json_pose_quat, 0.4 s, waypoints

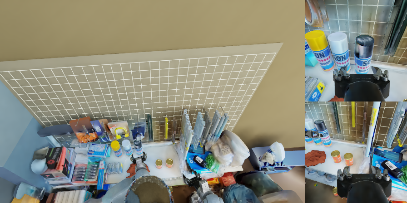R 340 -255 164, 79 20 -58, 26 -97 2, 70. L 535 90 127, 83 14 -54, 18 -98 1, 80. Camera -55 -17 1283, 70 -3 -71, -8 -100 -3
{"right": {"position": [0.340, -0.255, 0.164], "rotation": [0.052, -0.882, -0.121, -0.453], "gripper": 0.070}, "left": {"position": [0.535, 0.090, 0.127], "rotation": [0.038, -0.874, -0.081, -0.478], "gripper": 0.080}}

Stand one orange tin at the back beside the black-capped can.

{"right": {"position": [0.400, -0.116, 0.101], "rotation": [0.047, -0.893, -0.122, -0.431]}, "left": {"position": [0.441, 0.209, 0.152], "rotation": [-0.007, -0.877, 0.029, -0.479]}}
